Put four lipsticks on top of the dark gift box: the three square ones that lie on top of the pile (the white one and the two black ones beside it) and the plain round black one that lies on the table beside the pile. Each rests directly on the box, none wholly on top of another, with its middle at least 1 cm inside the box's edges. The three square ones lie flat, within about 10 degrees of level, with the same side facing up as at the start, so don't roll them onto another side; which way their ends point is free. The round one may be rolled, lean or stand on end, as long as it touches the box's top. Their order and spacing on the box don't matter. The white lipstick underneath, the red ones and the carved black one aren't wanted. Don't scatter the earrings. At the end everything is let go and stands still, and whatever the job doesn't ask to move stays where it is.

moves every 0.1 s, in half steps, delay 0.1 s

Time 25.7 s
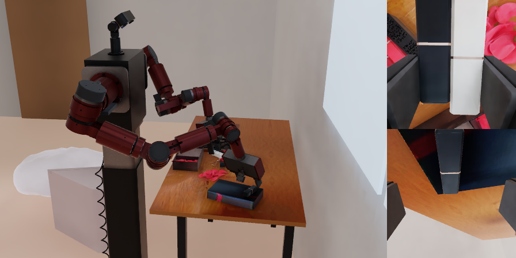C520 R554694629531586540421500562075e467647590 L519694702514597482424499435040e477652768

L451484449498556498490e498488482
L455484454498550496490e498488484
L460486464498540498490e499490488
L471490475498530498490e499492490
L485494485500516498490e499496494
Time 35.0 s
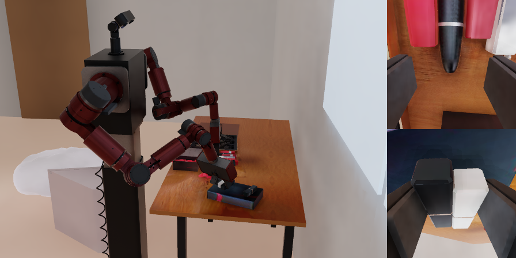C520 R529701638531587540421500562040e449667590 L526708741509600500492500400037e471664780

R500502500 L500506502500500500493
R500504500 L500508500
R500504500 L498510500
R500504500 L498510500
R500504500 L498510500
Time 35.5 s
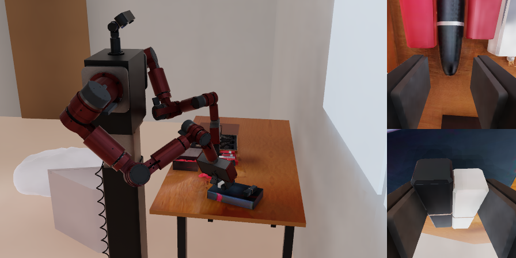C520 R529702638531586540422500562040e449667590 L526710742508600499493500400031e471665780

L498506500
R500504500 L500506502
R500504500 L500506500
R498504500 L498506500
L500506500
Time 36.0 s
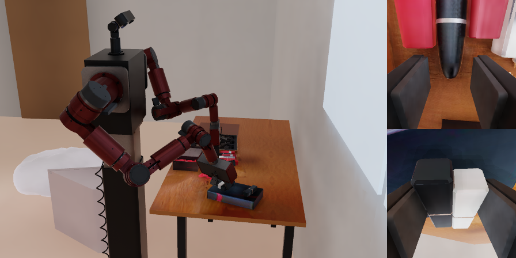C520 R529703638531587540422499562040e449667590 L526712742508600499492500400031e470665780

L500506500
R500502500 L500504500
L500504500
R500502500 L500506500
R500504500 L500506500
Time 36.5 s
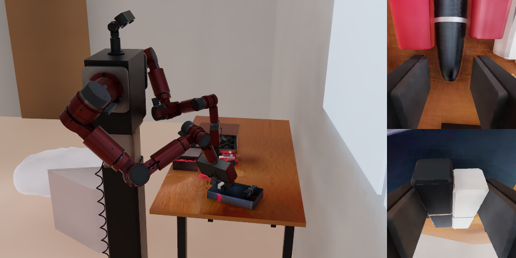C520 R529703638531586540421500562040e448667590 L526713742508600499493500400031e470666781

L500506500
L500506500
R500504500 L498506502
L498506502
hold
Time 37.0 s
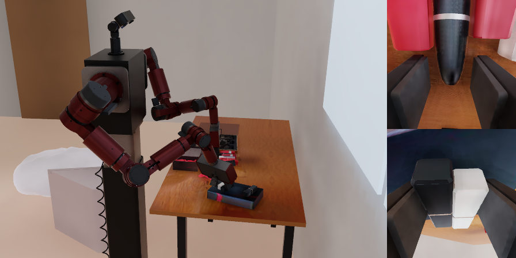C520 R529704638531586540421500562040e448667590 L526714742508600499493500400031e470666781

hold
hold
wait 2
R500500500500500500516 L500500500500500500478
R500500500500500500516 L500500500500500500478
R500500500500500500506 L500500500500500500493
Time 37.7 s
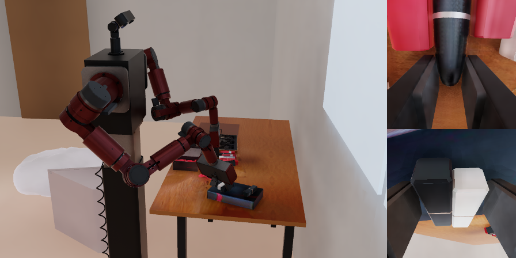C520 R529704638531586540421500562055e448667590 L526714742508600499493500400017e470666781

L500500500500500500493
L500500500500500500493
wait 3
R500486500 L500486500
R500472500 L500472500
R502452502 L502454498
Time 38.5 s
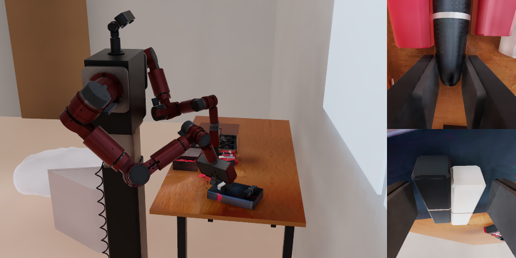C520 R529701638530587539421500562055e449666590 L526712742508600500493501400017e471665780

R502438502 L502440498
R504442502 L504442496
R504450500 L504450496
R502472500 L502472498
R502492502 L502492498
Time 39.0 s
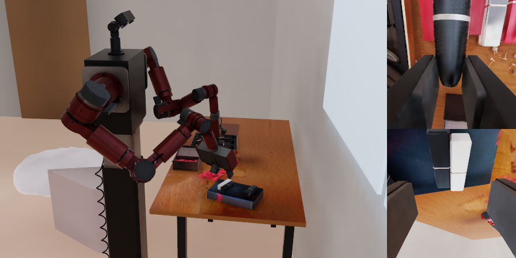C520 R529689638531587539421500562055e454663590 L526699742508600500492500400017e473661778

hold
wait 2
L499498488498506500490e502498496
L496494458498524500490e507488487
L488488423498546500490e514474475
L480480395496562500490e516462462
